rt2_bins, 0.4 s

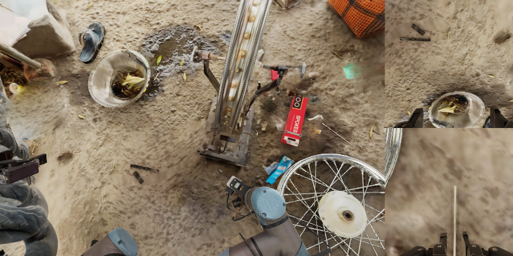R 338 -243 26, -1 0 -100, -49 87 0, 22. L 366 367 421, 47 3 -88, -2 100 2, 87. Camera 364 -80 845, 28 11 -95, 15 -99 -8

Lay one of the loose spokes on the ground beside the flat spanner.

0 128 128 124 128 128 126 215 128 128 128 128 128 128 2
